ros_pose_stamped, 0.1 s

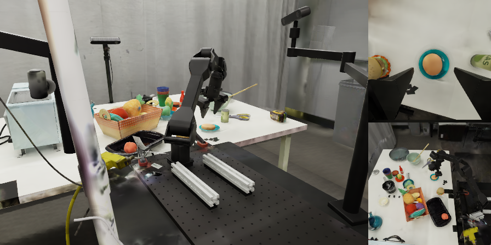R 355 -354 80, 19 7 -98, 29 -96 -1, 85. Camera -684 375 477, 82 -47 -33, -50 -87 -1
pose: {position: {x: 0.3554, y: -0.3542, z: 0.0798}, orientation: {x: -0.985, y: -0.144, z: -0.098, w: 0.022}}
gripper: {position: 0.0847}

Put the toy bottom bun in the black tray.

pose: {position: {x: 0.3555, y: -0.3542, z: 0.0795}, orientation: {x: -0.985, y: -0.144, z: -0.098, w: 0.022}}
gripper: {position: 0.0860}
